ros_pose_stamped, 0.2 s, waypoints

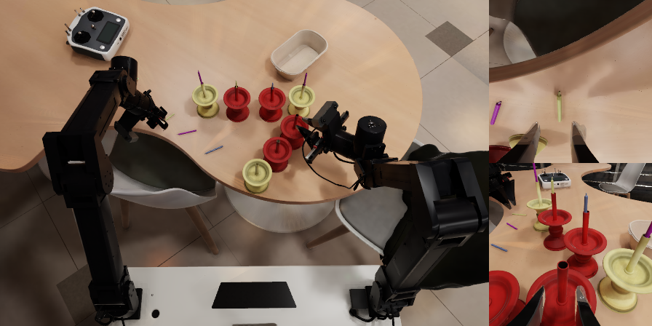R 423 -138 105, 61 74 -28, 76 -65 -4, 26. L 499 260 41, 23 -25 -94, 73 68 0, 28. Camera -43 12 902, 41 1 -91, -1 -100 -1
right_pose: {position: {x: 0.4230, y: -0.1376, z: 0.1049}, orientation: {x: -0.730, y: -0.325, z: -0.539, w: 0.267}}
right_gripper: {position: 0.0264}
left_pose: {position: {x: 0.4985, y: 0.2605, z: 0.0409}, orientation: {x: 0.393, y: 0.903, z: -0.071, w: 0.160}}
left_gripper: {position: 0.0276}

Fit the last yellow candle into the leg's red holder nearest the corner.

right_pose: {position: {x: 0.4247, y: -0.1359, z: 0.1038}, orientation: {x: -0.730, y: -0.324, z: -0.539, w: 0.268}}
right_gripper: {position: 0.0279}
left_pose: {position: {x: 0.4985, y: 0.2596, z: 0.0375}, orientation: {x: 0.393, y: 0.902, z: -0.074, w: 0.161}}
left_gripper: {position: 0.0278}
